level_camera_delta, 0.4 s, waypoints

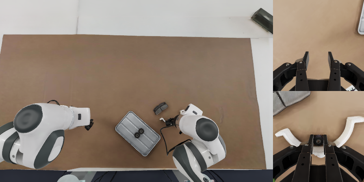R 230 747 -67, 0 100 0, 98 0 18, 21. L -237 665 -50, 7 99 -7, 75 -10 -65, 45. Camera 764, 2 99 13, 100 -2 0

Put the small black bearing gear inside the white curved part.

R500500500500500500515 L500500500500500500499
